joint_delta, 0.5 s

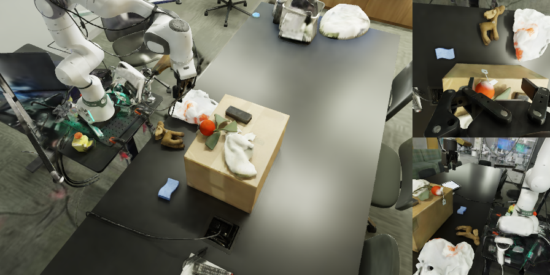R joints 2 -6 8 -122 3 115 3, 504 102 463, -3 5 -100, -8 100 5, 88. Camera 1049 -654 1341, -31 53 -79, 86 50 0

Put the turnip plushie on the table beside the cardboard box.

R498658498637450526455500
